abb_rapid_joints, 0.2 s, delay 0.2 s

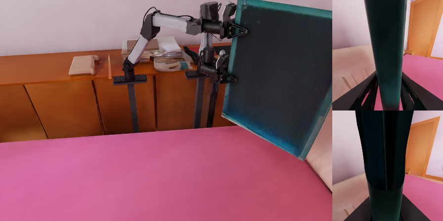R joints 55 124 122 11 20 -3, 422 264 618, 82 56 14, 57 -82 -1, 15. L joints -12 99 32 74 -47 8, 416 268 403, 81 58 9, 58 -81 -3, 43. Camera 1296 -175 926, -79 10 -61, 14 99 -1
T_ROB_R: MoveAbsJ [54.5,124.5,121.9,10.9,19.9,-2.6], vmax, fine, tool0;
T_ROB_R: g_MoveTo 14.5;
T_ROB_L: MoveAbsJ [-12.2,99.1,32.3,74.4,-47.4,7.6], vmax, fine, tool0;
T_ROB_L: g_MoveTo 42.5;

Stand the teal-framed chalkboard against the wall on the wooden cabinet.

T_ROB_R: MoveAbsJ [54.5,124.0,121.0,18.8,19.9,-2.6], vmax, fine, tool0;
T_ROB_R: g_MoveTo 0.0;
T_ROB_L: MoveAbsJ [-11.1,100.9,35.0,74.7,-45.2,8.1], vmax, fine, tool0;
T_ROB_L: g_MoveTo 35.7;
